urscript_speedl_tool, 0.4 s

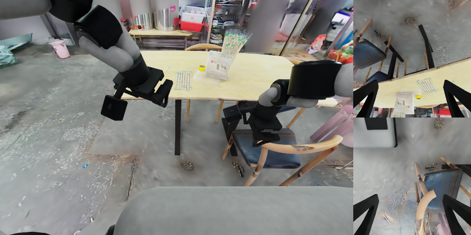R 248 375 293, 2 100 3, 1 -3 100, 89. L -71 249 313, 17 94 30, -88 1 47, 90. Base. Camera 458, 0 72 69, 100 0 0

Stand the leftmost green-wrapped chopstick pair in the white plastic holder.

speedl(in_tool([0.000, 0.000, 0.000, 0.00, 0.00, 0.00]), a=5) # right
rq_move(3) # right
speedl(in_tool([0.000, 0.000, 0.000, 0.00, 0.00, 0.00]), a=5) # left
rq_move(2) # left
set_base([0.049, 0.000, 0.000])
